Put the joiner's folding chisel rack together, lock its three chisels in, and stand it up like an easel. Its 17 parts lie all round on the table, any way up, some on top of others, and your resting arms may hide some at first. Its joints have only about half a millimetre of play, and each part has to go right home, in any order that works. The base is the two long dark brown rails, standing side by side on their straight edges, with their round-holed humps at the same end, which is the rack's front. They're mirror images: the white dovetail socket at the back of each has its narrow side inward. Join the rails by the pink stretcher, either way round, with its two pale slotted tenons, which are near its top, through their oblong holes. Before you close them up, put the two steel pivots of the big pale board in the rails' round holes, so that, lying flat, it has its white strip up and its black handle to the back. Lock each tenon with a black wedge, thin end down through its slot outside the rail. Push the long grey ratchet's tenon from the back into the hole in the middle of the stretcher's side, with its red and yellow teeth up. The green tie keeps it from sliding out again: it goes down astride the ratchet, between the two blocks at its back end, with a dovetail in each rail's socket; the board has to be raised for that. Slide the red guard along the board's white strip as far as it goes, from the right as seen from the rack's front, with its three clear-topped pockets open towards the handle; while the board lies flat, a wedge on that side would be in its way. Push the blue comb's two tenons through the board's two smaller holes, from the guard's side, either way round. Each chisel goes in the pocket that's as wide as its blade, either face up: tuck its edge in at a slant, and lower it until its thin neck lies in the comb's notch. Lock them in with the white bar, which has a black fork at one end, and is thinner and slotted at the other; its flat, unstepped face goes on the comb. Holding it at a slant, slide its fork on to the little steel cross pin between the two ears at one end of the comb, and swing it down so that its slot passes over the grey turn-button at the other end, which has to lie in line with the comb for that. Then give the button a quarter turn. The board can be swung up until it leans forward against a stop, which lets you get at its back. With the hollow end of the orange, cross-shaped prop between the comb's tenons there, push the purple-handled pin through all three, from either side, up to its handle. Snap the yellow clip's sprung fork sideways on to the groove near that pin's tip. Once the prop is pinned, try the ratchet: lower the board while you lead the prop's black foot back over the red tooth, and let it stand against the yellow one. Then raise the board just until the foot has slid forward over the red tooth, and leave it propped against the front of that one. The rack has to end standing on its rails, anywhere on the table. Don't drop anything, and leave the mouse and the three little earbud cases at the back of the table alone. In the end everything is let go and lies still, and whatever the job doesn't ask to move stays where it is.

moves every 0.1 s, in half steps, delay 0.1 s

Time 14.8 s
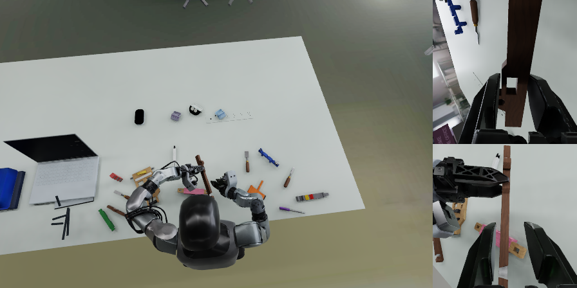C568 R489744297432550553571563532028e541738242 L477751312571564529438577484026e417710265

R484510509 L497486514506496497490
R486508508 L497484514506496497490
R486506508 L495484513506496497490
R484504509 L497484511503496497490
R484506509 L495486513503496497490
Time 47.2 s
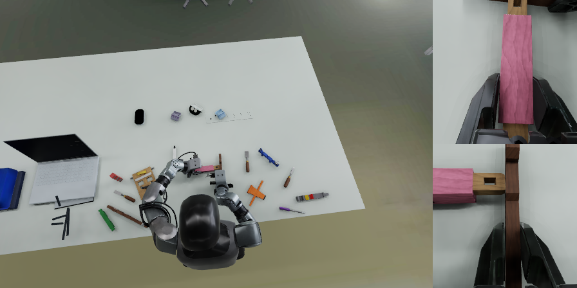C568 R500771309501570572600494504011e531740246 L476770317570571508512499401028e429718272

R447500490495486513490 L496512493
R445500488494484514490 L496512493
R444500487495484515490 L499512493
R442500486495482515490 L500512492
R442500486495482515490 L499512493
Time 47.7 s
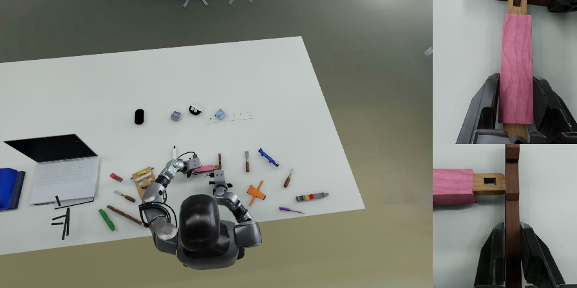C568 R500771310502569572600494504011e531740247 L475770317569572509513500401028e429718272

R444500484494482517490 L500512492
R445500486494482517490 L500512492
R445500486494482517490 L502510493
R445500486494482517490 L500512492
R445500486494482517490 L500512492
R445500486494482517490 L502512493
R445500486494482517490 L500512492
R445500486494482517490 L500512492
R445500486494482517490 L502510493
R445500486494482517490 L502510493
R445500486494482517490 L500512492
R445500486494482517490 L502512493
R500500500500500500490 L502512493
L500512492
R494500500 L502510493
R493500498 L502510493
R493502498e497500500 L500512492
R497500500500500500490e500500500 L502512493
R499500499e500500500 L502512493
Re500500500 L500512492
L500512492
L502510493
R496500498 L500512492
L500512492
L502512493
L500512492
L500512492
L502512493
L500512492
L500512492
L503512492
L500512492
L500512492
R506502500497494506490 L500512492
R510502499494488511490 L500512492
R510504496491484514490 L500512492
R514498498493490510490 L500512492
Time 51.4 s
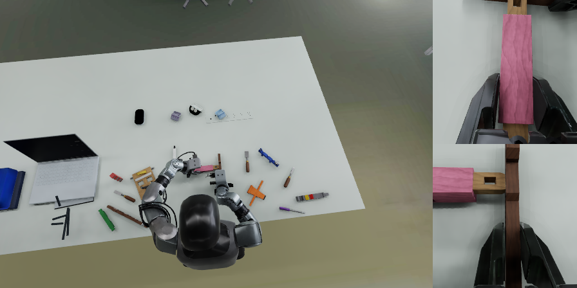C568 R500771310494571571599498510011e533740247 L475770317569572509513500401028e429718272

R518494499493494507490 L500512492
R514494500 L500512492
R508494503 L500512492
R504494504 L500512492
R503494506 L500512492
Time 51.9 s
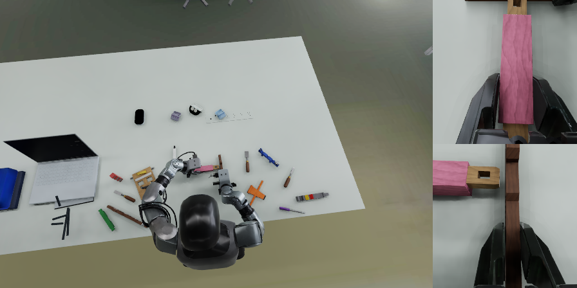C568 R502771309490573567599501514011e537739247 L475770317569572509513500401028e429718272

R503494506 L500512492
R503494506 L500512492
R503494506 L500512492
R503494506 L500512492
R503496506 L500512492
R501496504 L500512492
R501496504 L500512492
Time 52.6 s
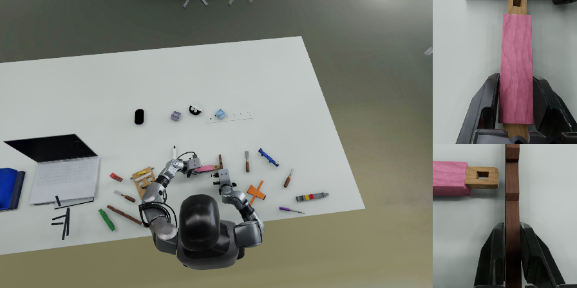C568 R502771309490573567599501513011e536739247 L475770317569572509513500401028e429718272

R501496504 L500512492
R501496504 L500512492
R498496504 L500512492
R500496503 L500512492
R500496503 L500512492
R498496504 L500512492
R500496503 L500512492
R500498503 L500512492
R500496503 L500512492
R496502504 L500512492
R493506504500502500490 L500512492
R494506503 L500512492
R497504503 L500512492
R497504500 L500512492
R499504499 L500512492
R499504499 L500512492
L500512492
R499504499 L500512492
R499504499 L500512492
R499504499 L500512492
R499504499 L500512492
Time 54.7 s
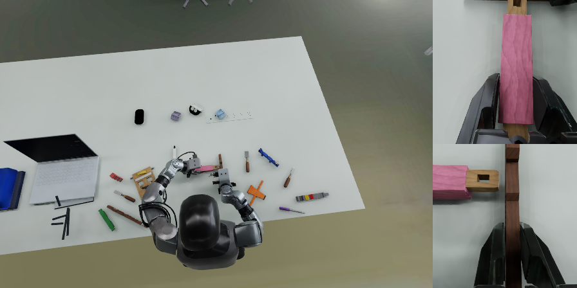C568 R502771310491573568599502512011e536739247 L475770317569572509513500401028e429718272

L500512492
L500512492
L500512492
R500502497 L500512492
R500500497 L500512492
L500512492
L500512492
L500512492
L500512492
R494500497 L500512492
R486500497 L500512492
R483500497 L500512492
R482500498 L500512492
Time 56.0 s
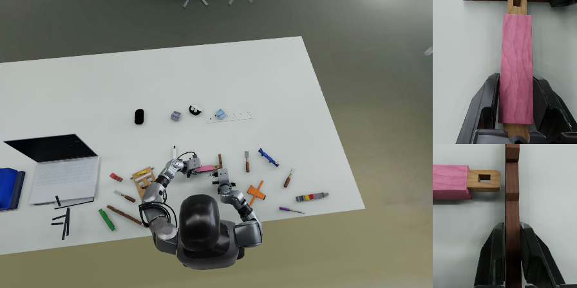C568 R500771309492573568599501511011e535739247 L475770317569572509513500401028e429718272

R480500499 L500512492
R479500498 L500512492
R475500496 L500512492
R469500496501496504490 L500512492
R465500495500494506490 L500512492
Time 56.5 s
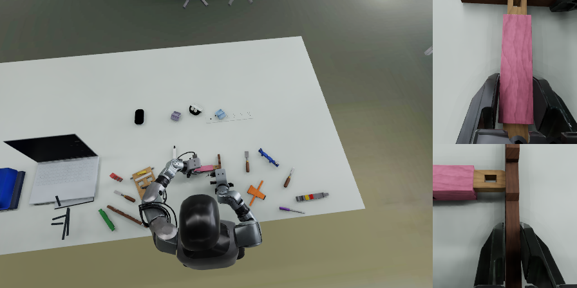C568 R500771309497573569600497508011e532740248 L475770317569572509513500401028e429718272

R459500495500492508490 L502512493
R455500493498492510490 L500512492
R451502491497490511490 L500512492
R449502490497488514490 L502512490
R452502487497486514490 L502512490
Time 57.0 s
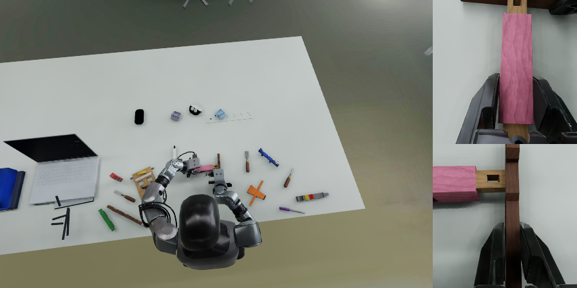C568 R498771310499572570600495506011e530740248 L475770317569572509514500401028e429718272

R449500487497484514490 L503512489
R448502486495484515490 L505512490
R448502486495484515490 L505512490
R450502484495484515490 L503512489
R451500486495484515490 L503512489
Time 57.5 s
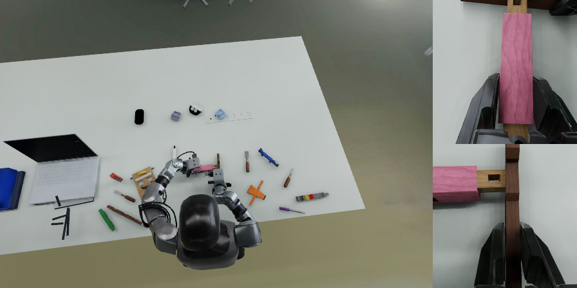C568 R497771310497571570600497507011e530740248 L474770317569572510514500401028e429718272

R458500487495486513490 L503512489
R468502489495490510490 L506512489
R468500489495490510490 L506512489
R468500489495490510490 L505512490
R469502488495490510490 L505512490
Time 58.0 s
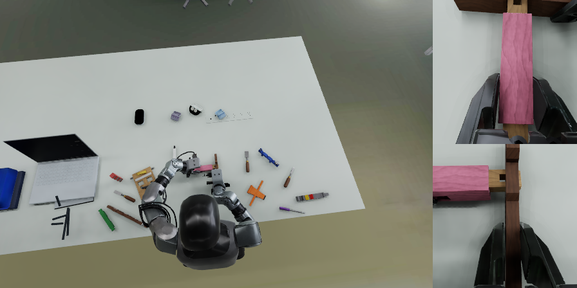C568 R495771310496571570600498509011e529740248 L474770317569572509514500401028e429718272

R468500489495490510490 L503512489
R469500488495490510490 L503512489
R471502489495492510490 L505512490
R473500489497492508490 L505512490
R479500492498494507490 L505512490
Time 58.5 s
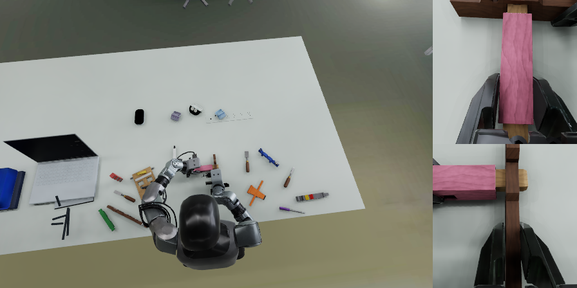C568 R493771309493572569599500510011e529740248 L474770317569572509513500401028e429718272

R482500492497494506490 L505510490
R483500494497494506490 L505510490
R485502492497494506490 L505512490
R483502494497494506490 L505512490
R483500494497494506490 L505512490
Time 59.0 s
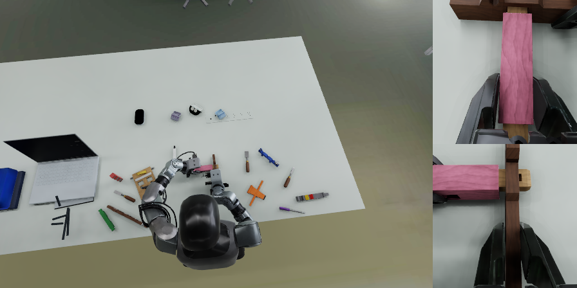C568 R493771309492572569599500511011e529741248 L474770317569572509513500401028e429718272

R485500492497494506490 L503512492
R485500492497496506490 L503512492
R485500492497496506490 L503510492
R486500494498496504490 L505510490
R486502494498496504490 L505512490
R486502494498496504490 L505512490
R486502494498496504490 L505512490
R486502494498496504490 L505512490
R487502493498496504490 L505512490
R487502493498496504490 L503512492
R486502494498496504490 L505512490
R486502494498496504490 L502512490
R487502493498496504490 L503510492
R483502494497494506490 L505512490
R480502494498492507490 L505512490
R478504494498490507490 L505512490
R475504494498490507490 L505512490
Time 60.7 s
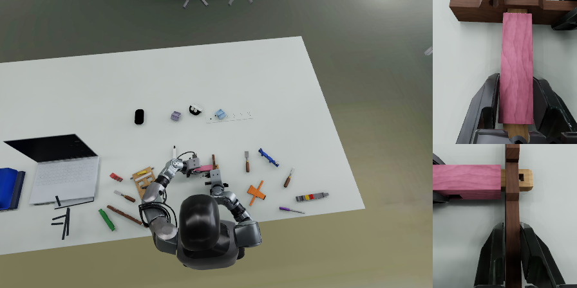C568 R493771309492572569599501512011e529741248 L474770317569572509513500401028e429718272

R478504494498490507490 L505512490
R478504494497490506490 L505512490
R479504492497492506490 L503512489
R479504492497492506490 L503512489
R479502492497492506490 L506512489
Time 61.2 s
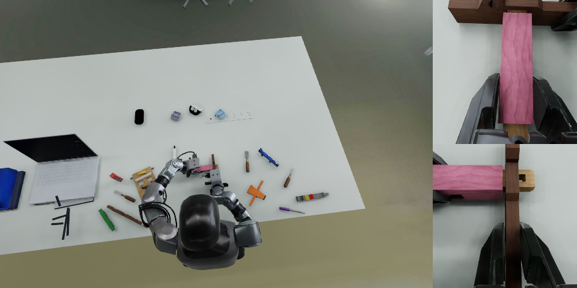C568 R492771309491571569599501513011e529740248 L474770317569572509513500401028e429718272

R479504492497492506490 L505512490
R479502492497492506490 L505512490
R479502492497492506490 L503512489
R479502492497492506490 L503512489
R479502492497494506490 L505512490
R479502492497494506490 L506512489
R479502492497494506490 L503512489
R479502492498492507490 L503510489
R479502492498492507490 L505512490
R478502494497492506490 L505512490
R475502494497492503490 L503512489
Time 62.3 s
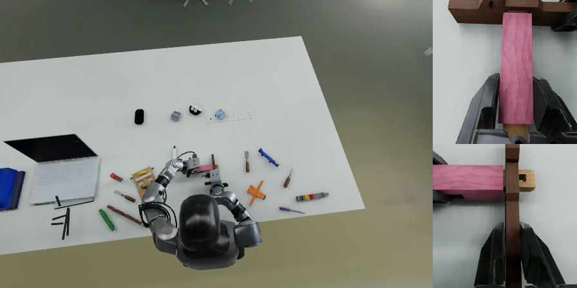C568 R492771309491571570599500513011e529740249 L474770317569572509513500401028e429718272

R476502492497492503490 L503510489
R479502492497492506490 L505512487
R479502492498492507490 L506512489
R479502492498492507490 L506512489
R479502492497492506490 L503512489
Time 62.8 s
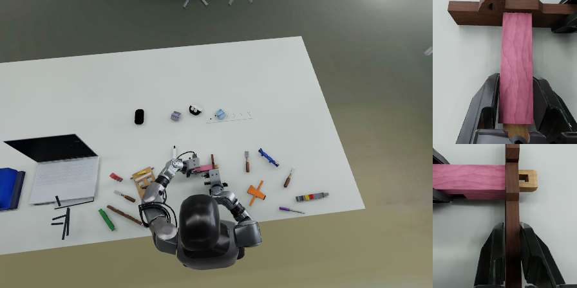C568 R492771309491571570599499513011e529740249 L474770317569572510514500401028e429718272

R479502492497492506490 L503512489
R479502492497494506490 L503512489
R479502492497494506490 L505512487
R479502492497494506490 L505512487
R479502492498492507490 L506512489
R479502492498492507490 L506512489
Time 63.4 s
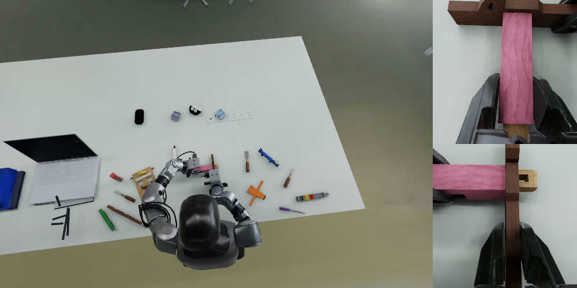C568 R492771309492571570599499513011e529740249 L474770317569572510514500401028e429718272

R479502492498492507490 L503512489
R479502492496492507490 L503512489
R479502492496492507490 L503512489
R490502495498496504490 L503512489
R497500500501500501490 L506512489
R497500500500500503514 L506512489
R496500498499498501514 L503512489
R494502497499498501511 L503512489
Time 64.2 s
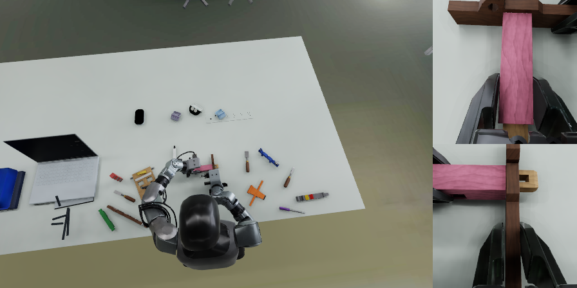C568 R491771309491571570599499514022e529740249 L474770317569572510514500401028e429718272

R496500498 L503512489
R496500498 L503512489
R496500498 L506512489
R496500498 L506512489
R498478489 L503512489
R501454480 L503512489
R520438481501502499521 L503510489
R539432488506502495521 L503512489
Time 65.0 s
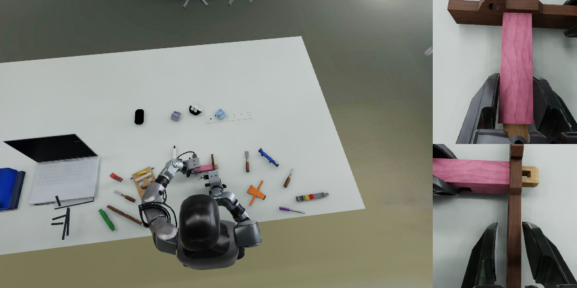C568 R492766306491573568599498515033e528741248 L474770317569572510514500401028e429718272

R560446496506502489512 L506512489
R571456502506500486500 L506512489
R578464507506500483500 L503512489
R552474506506500489500e545488513 L503512489
R554478507507498490500e562482510 L503512489
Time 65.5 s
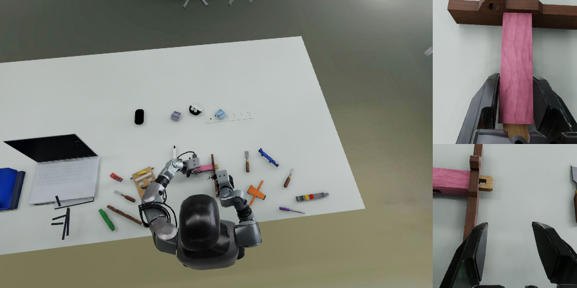C568 R507758305500571570598485515045e533739248 L474770317569572510514500401028e429718272

R559480507509496489500 L505512487
R566476506509492486500 L503512489
R551480507507496490500e562468499 L506512489
R554482507507494487500e571458494 L506512489
R559486507509490486500 L503512489
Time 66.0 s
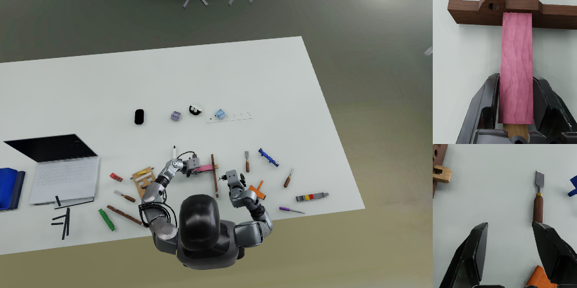C568 R521756306506568573594471519045e548732247 L474770317569572510514500401028e429718272

R569486506510486482500 L503512489
R576480514513484479500 L503512489
R579476517515482478500 L503512489
R563476517513484482500 L506512489
R559474519510480482500 L506512489
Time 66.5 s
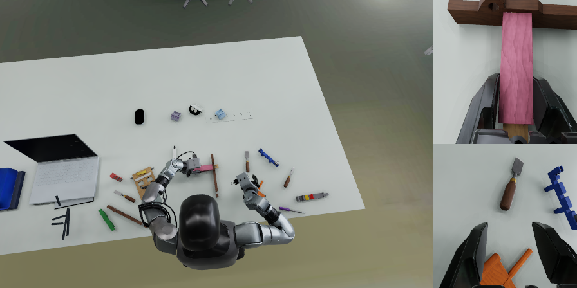C568 R537757304507568573584456532045e562718241 L474770317569572510514500401028e429718272

R566474518509476478500 L503512489
R557476517509482480500 L503512489
R550474519510478482500e517430486 L503512489
R559476516506474478500 L503512489
R575478512499468470500 L506512489
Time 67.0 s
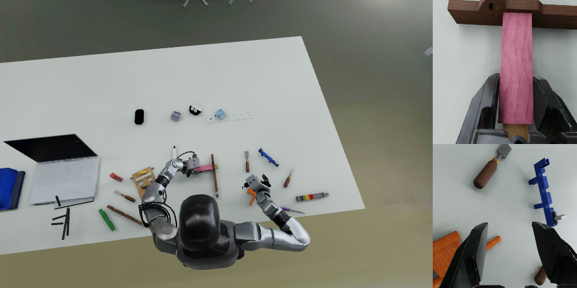C568 R551757302506570572569445547045e568703236 L474770317569572510514500401028e429718272

R569476515499466473500 L506512489
R568476513497466470500 L503512489
R568478511494466470500 L503512489
R568478511491468470500 L503512489
R571482505487470468500 L503512489
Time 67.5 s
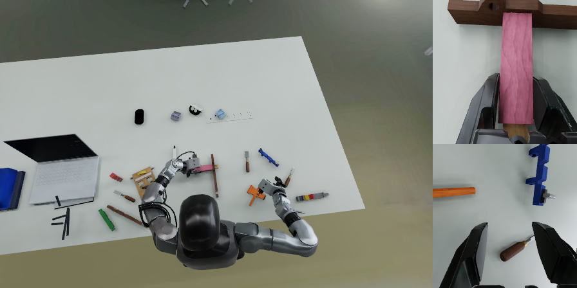C568 R565757299505576565547441565045e569691235 L474770317569572510514500401028e429718272

R571484502484472468500 L505512487
R569488498483472470500 L505512487
R570490492478474471500 L506512489
R570492489477476470500 L506512489
R571496485474480469500 L503512489
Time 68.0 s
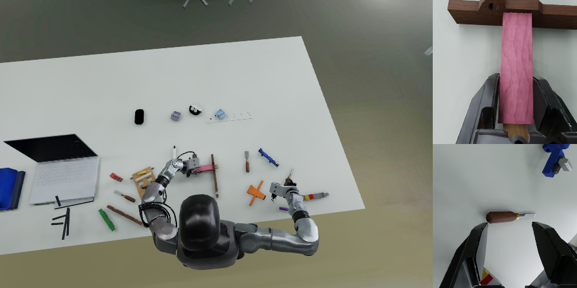C568 R581758294511585552521447582045e568686237 L474770317569572510514500401028e429718272

R573498484473482468500 L503512489
R576506475468486469500 L503512489
R574506477468486469500 L503512489
R576508470467492471500 L503512489
R581516452463496469500 L503512489
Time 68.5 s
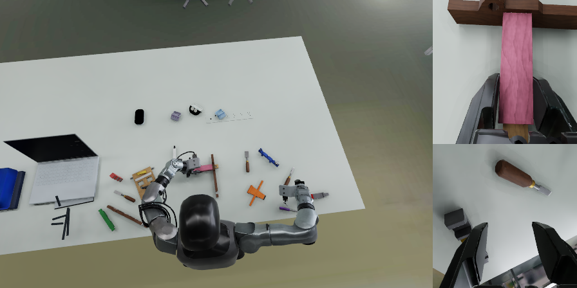C568 R596758292526590535499464593045e567685244 L474770317569572510514500401028e429718272

R580522442459496468500 L505512487
R569510454464494471500 L505512487
R560500468471494475500 L506512489
R543496479481496482500 L506512489
R536494486486498485500 L503512489
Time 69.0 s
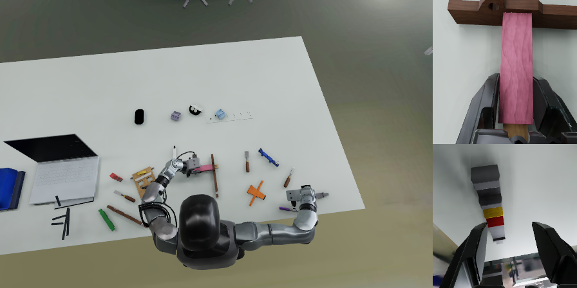C568 R607763283540590515492487599045e568693244 L474770317569572510514500401028e429718272

R532492487488498487500 L503512489
R531492490489498488500 L503512489
R530490494489498488500 L503512489
R529490492492498488500 L505512487
R529490492492498488500 L505512487
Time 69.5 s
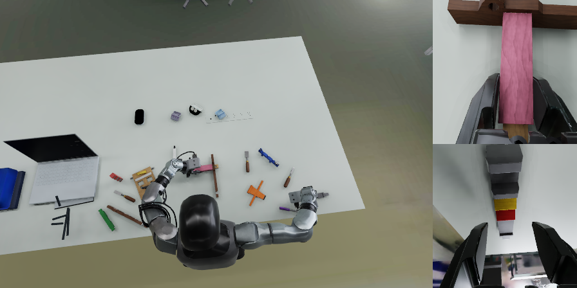C568 R611764281545589509491495599045e568696245 L474770317569572510514500401028e429718272

R527490491492498488500 L506512489
R524490494492498491500 L506512489
R520486495496500493500 L503512489
R514486500 L503512489
R513486502 L503510489
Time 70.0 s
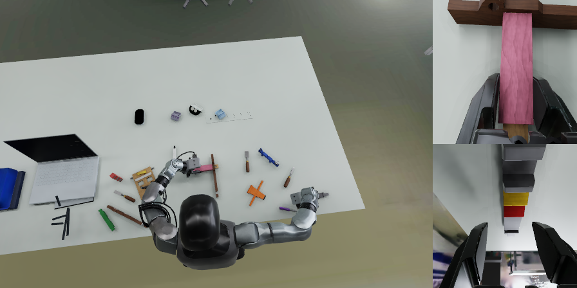C568 R614765279548587505490500599045e568697246 L474770317569572510514500401028e429718272

R511486503 L503512489
R511486503 L506512489
R510486505 L505512487
R510486505 L503512489
R511486503 L505512487
R511486503 L506512489
R510486505 L506512489
R510486505 L503512489
R508486503 L503512489
R508486503 L503512489
R508488503 L503512489
R511486506 L503512489
R510486505 L503512489
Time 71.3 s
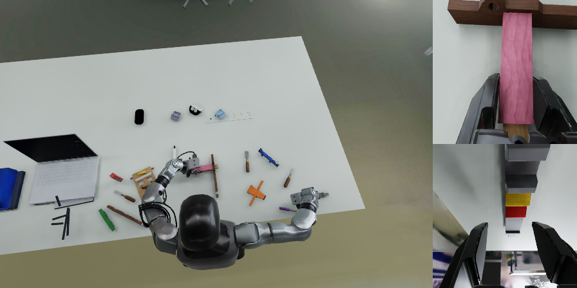C568 R614765279548587505490500599045e568697246 L474770317569572510514500401028e429718272

R511484503 L503512489
R511486503 L503512489
R510484505 L505512487
R511484503 L506512489
R511486503 L506512489
R510484505 L503512489
R511484503 L503512489
R514484509500496497500 L503512489
R519482512500494497500 L503512489
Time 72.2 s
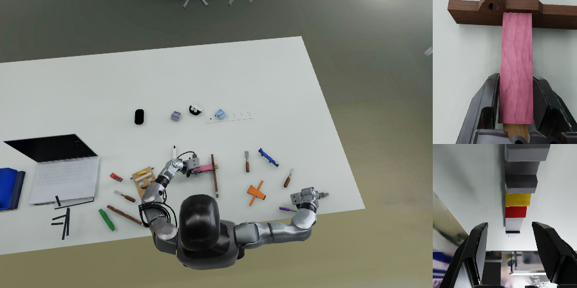C568 R614765279548587505490500599045e568698246 L474770317569572510514500401028e429718272

R524480513499494496500 L503512489
R520484506 L505512487
R516484502 L505512487
R514486498 L506512489
R511486500 L506512489
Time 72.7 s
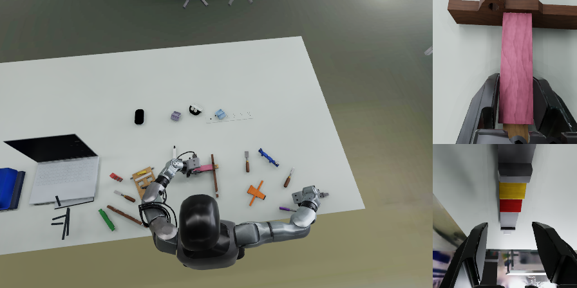C568 R615764281548587505487501599045e568699248 L474770317568572510514500401028e429718272

R511484503 L503512489
R510486505 L503512489
R510486505 L503510489
R511486503 L503512489
R510486502 L506512489
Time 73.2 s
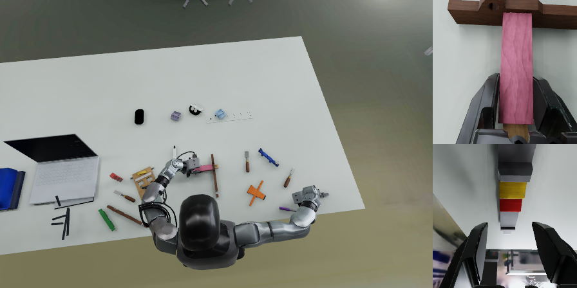C568 R616764281549587506487501599045e568699248 L474770317569572510514500401028e429718272

R510486502 L506512489
R508486503 L503512489
R510486502 L503510489
R510486502 L503512489
R510486502 L506512489
R510486502 L506512489
R513500502 L503512489
R513512502 L503512489
R516518499 L503512489
R519508496 L503512489
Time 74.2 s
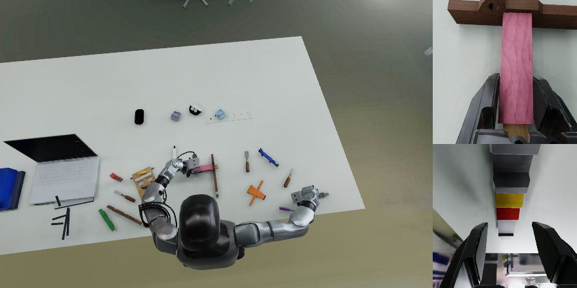C568 R615768281548588506486500599045e567702249 L474770317569572510514500401028e429718272

R516506496 L503512489
R517502498 L503512489
R516502499 L503512489
R516504496 L505512487
R514496495 L505512487
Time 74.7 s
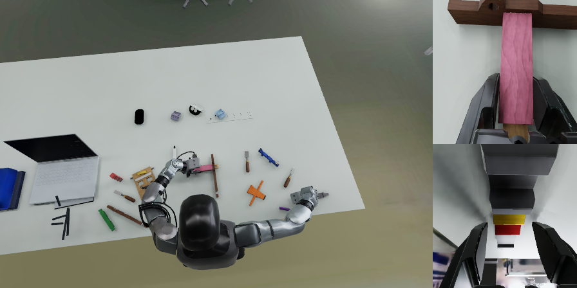C568 R616771282549587506486500599045e566706251 L474770317569572510514500401028e429718272

R511494495 L506512489
R506494495 L506512489
R507492493 L503512489
R506492495 L503512489
R507492496 L503512489
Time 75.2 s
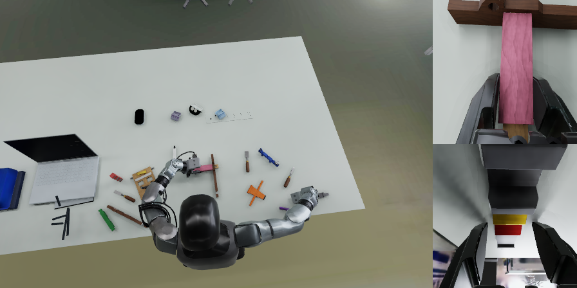C568 R617771282550587507486500599045e566707252 L474770317568572510514500401028e429718272

R507492496500500500460 L503512489
R507492493500500500460 L503512489
R506492497500500500468 L503512489
R506494497500500500477 L505512487
R507492496500502500477 L505512487
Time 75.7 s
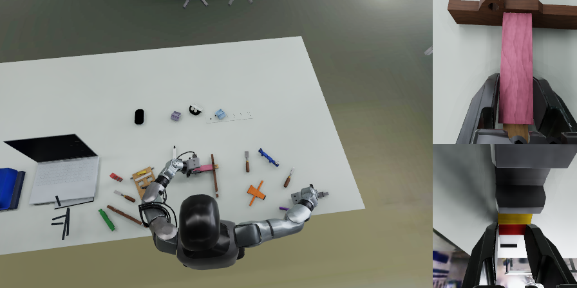C568 R617771282549587507486500599023e566706252 L474770317569572510514500401028e429718272

R506492497500500500477 L505512487
R504490496 L506512489
R504486496 L506512489
R504488499 L503512489
R506488500 L503512489
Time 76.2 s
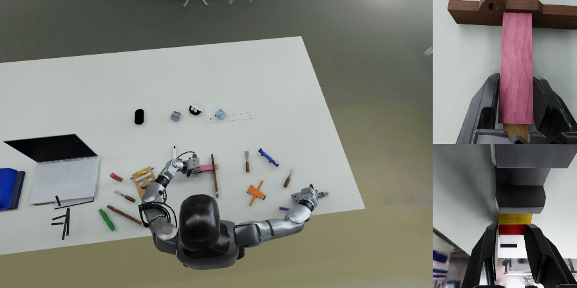C568 R617771281549587507485501599023e566706252 L474770317568572510514500401028e429718272

R508486500 L503512489
R508488500 L503512489
R507488499 L503512489
R508486500 L503512489
R508488500 L505512487
R508488500 L505512487
R508488500 L506512489
